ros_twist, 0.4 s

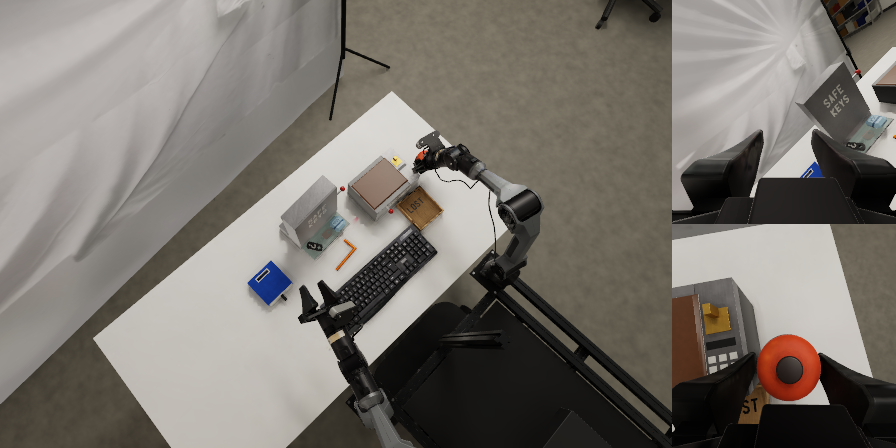R 435 -396 109, 42 -10 -90, -22 -97 0, 70. L 343 206 332, 96 -25 -11, -26 -71 -66, 58. Camera 189 252 1434, 21 -19 -96, -68 -73 -1

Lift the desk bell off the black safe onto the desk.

right_twist: {linear: {x: -0.053, y: -0.052, z: -0.078}, angular: {x: 0.00, y: 0.00, z: -0.15}}
right_gripper: {position: 0.064}
left_twist: {linear: {x: 0.082, y: -0.088, z: -0.014}, angular: {x: 0.25, y: -0.06, z: -0.15}}
left_gripper: {position: 0.051}
